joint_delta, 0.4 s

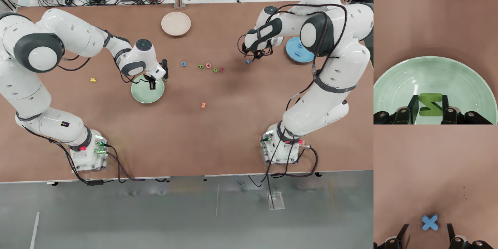R joints 16 18 -4 -135 2 153 46, 499 -422 43, -1 0 -100, -59 -80 1, 49. L joints -18 17 -29 -140 20 152 22, 318 173 52, 0 1 -100, -100 -8 0, 30. Camera -279 -1 1122, 31 -1 -95, -3 -100 0

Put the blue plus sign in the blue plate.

R493514506500499516479501 L490521512508517511485470
